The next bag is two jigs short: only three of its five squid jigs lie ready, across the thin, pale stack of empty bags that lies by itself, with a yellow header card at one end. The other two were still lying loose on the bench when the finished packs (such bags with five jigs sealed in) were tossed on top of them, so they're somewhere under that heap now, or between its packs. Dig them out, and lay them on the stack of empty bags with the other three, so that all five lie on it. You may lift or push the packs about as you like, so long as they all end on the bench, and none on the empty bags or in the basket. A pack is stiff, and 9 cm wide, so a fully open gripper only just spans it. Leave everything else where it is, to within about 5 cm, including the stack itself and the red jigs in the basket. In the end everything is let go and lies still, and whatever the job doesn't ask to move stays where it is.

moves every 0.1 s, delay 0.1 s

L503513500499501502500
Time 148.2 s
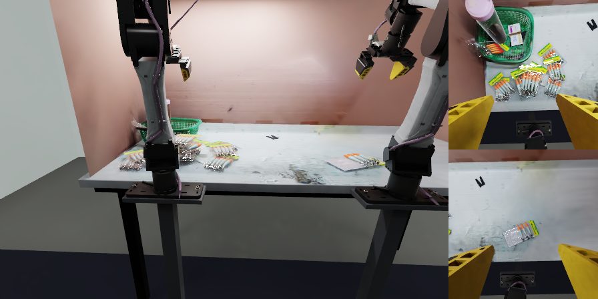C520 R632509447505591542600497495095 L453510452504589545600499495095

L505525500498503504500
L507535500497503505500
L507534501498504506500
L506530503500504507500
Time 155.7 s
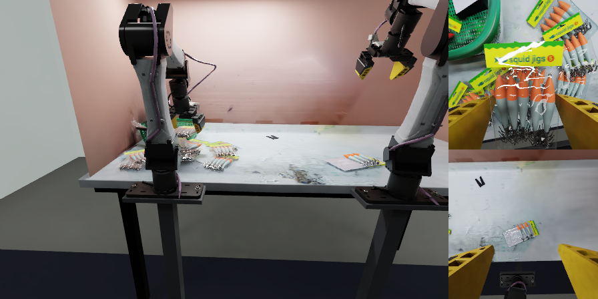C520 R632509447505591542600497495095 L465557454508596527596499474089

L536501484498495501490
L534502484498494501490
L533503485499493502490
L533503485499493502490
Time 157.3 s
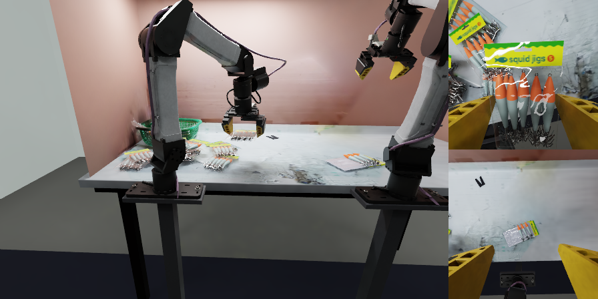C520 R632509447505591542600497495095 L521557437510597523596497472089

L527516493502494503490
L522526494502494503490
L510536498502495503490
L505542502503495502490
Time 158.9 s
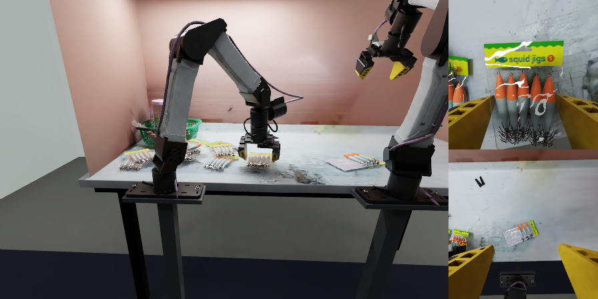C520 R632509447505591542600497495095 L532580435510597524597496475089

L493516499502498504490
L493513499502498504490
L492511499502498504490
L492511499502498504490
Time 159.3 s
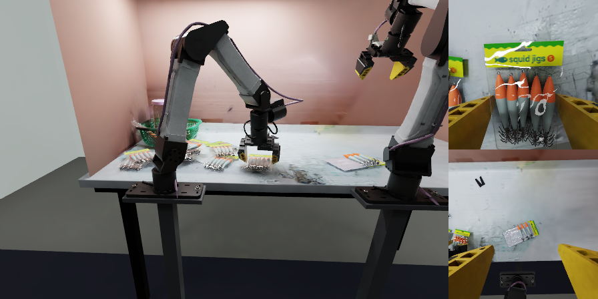C520 R632509447505591542600497495095 L532581435510597524597496475089

L491511498501498504490
L492509498501499504490
L495505499
L499501501
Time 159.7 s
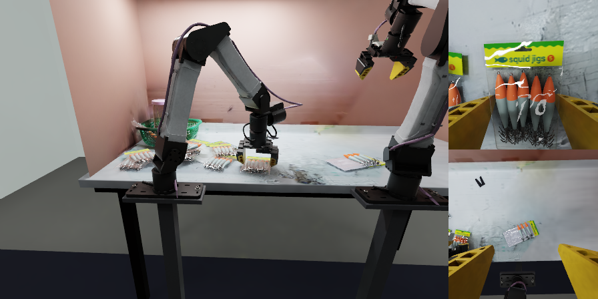C520 R632509447505591542600497495095 L530584434506597524597499476089

hold
hold
hold
hold
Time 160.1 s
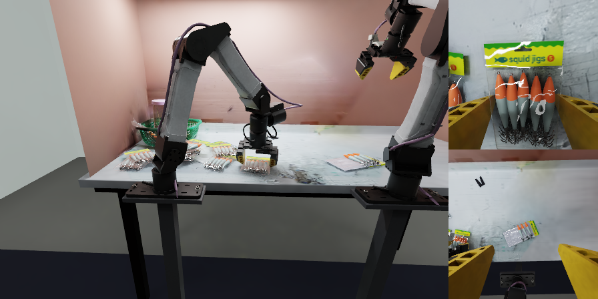C520 R632509447505591542600497495095 L530584435506597526597500477089

L500499500500500500514
L500498500500500500505
L500488500500500500505
L500478500
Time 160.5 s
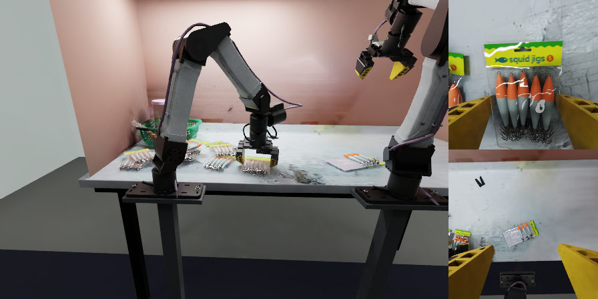C520 R632509447505591542600497495095 L530584435506597526597500477093

L501464500500499500500
L502451501500498499500
L499444500501495500500
L495443499500493501500
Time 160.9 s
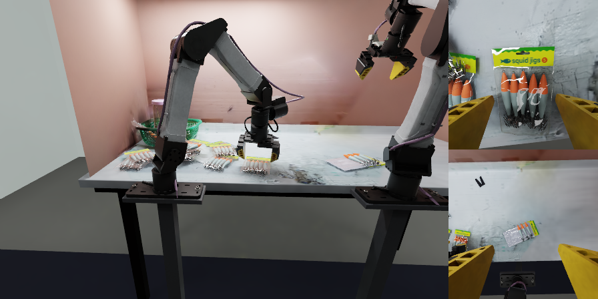C520 R632509447505591542600497495095 L531574436506596526598500478093

L481451499499492503500
L469459500499491505500
L456471502498491505500
L451478507499490505500
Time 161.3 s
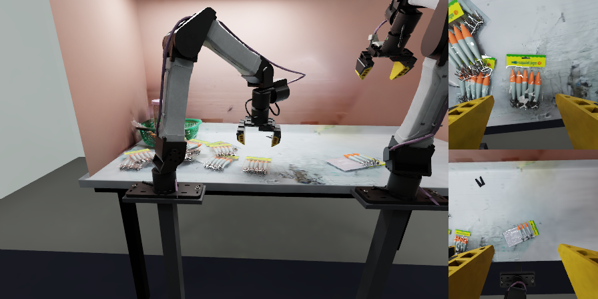C520 R632509447505591542600497495095 L527563436502597526599502485093

L449484509500491504500
L448490507499492505500
L449493505499493505500
L450493507499494504500
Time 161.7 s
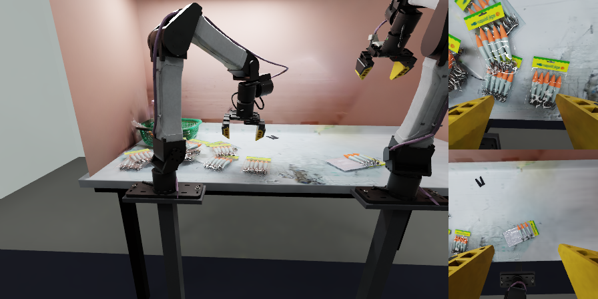C520 R632509447505591542600497495095 L514560439496597526600505496093

L451493506500495504500
L452492506500495504500
L453492506500496504500
L453492506499496504500
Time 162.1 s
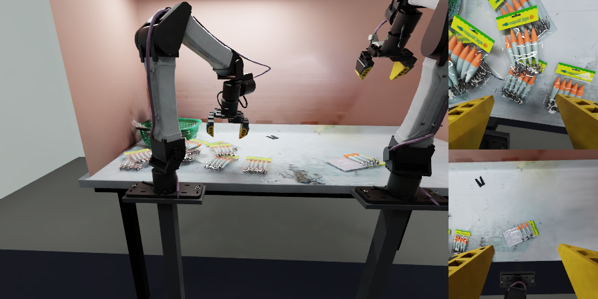C520 R632509447505591542600497495095 L500559442491596525600508506093

L452493506499496504500
L452493505499496504500
L453494504499496504500
L454493504499497504500
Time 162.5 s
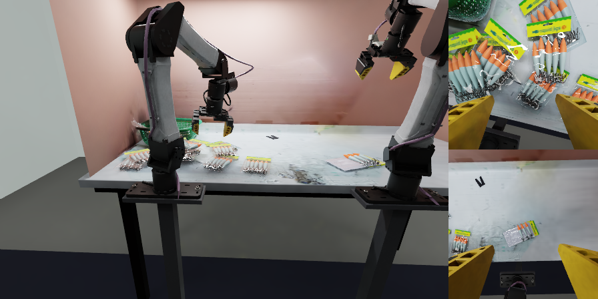C520 R632509447505591542600497495095 L486558445486596524598511515093

L455494505499497504500
L455494504499497504500
L469494501499499503500
L472494501500500502500
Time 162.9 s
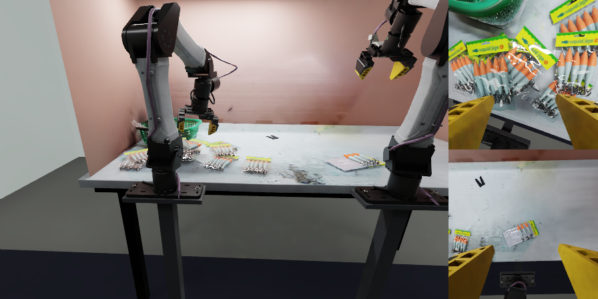C520 R632509447505591542600497495095 L471557448481596522596514524093

L474494501500500502500
L473494501500499502500
L480494500
L484494500
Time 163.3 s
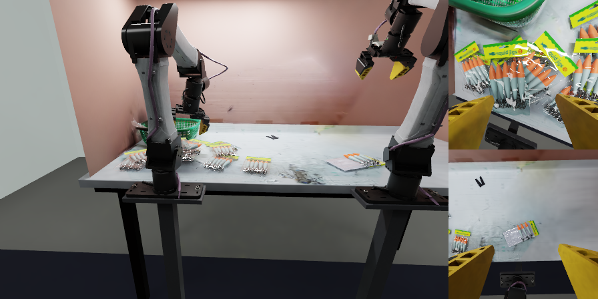C520 R632509447505591542600497495095 L463557449478596520595516527093

L486494501501501501500
L485494502
L487494502
L488493503
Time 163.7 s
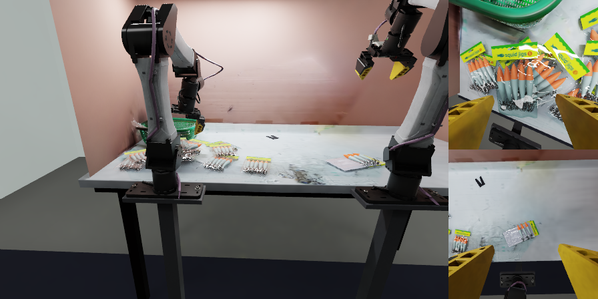C520 R632509447505591542600497495095 L459557449477595518594518528093

L489493503502501500500
L490493503
L491493504
L493493504
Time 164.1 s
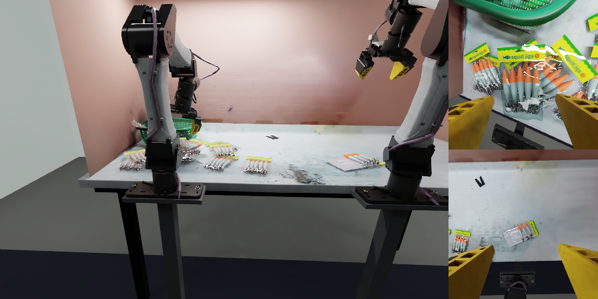C520 R632509447505591542600497495095 L456557449476595518594518528093

L496493503
L499493503
L499493503
L499493503
